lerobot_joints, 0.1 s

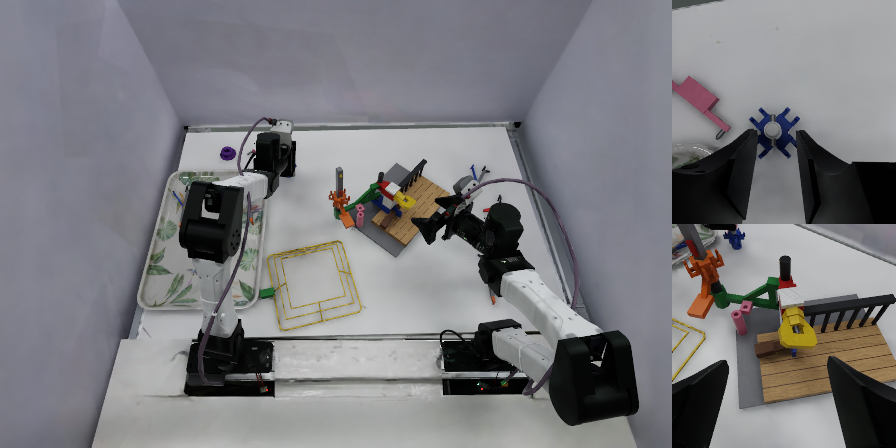R joints 8 56 22 24 -32 -6, 308 -173 191, 75 64 -16, 65 -76 0, 82. L joints -11 119 76 15 -1 0, 554 197 78, 86 -16 -49, -18 -98 0, 33. Camera -173 54 959, 50 0 -87, -1 -100 0
{"right_j1.pos": 8.0, "right_j2.pos": 56.3, "right_j3.pos": 22.5, "right_j4.pos": 24.3, "right_j5.pos": -31.8, "right_j6.pos": -5.6, "right_grip.pos": 99, "left_j1.pos": -11.5, "left_j2.pos": 119.3, "left_j3.pos": 75.6, "left_j4.pos": 15.1, "left_j5.pos": -1.0, "left_j6.pos": 0.2, "left_grip.pos": 39}

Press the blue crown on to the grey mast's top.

{"right_j1.pos": 8.0, "right_j2.pos": 56.3, "right_j3.pos": 22.5, "right_j4.pos": 24.3, "right_j5.pos": -31.8, "right_j6.pos": -5.6, "right_grip.pos": 100, "left_j1.pos": -11.1, "left_j2.pos": 121.5, "left_j3.pos": 76.6, "left_j4.pos": 16.3, "left_j5.pos": -0.9, "left_j6.pos": -0.2, "left_grip.pos": 41}
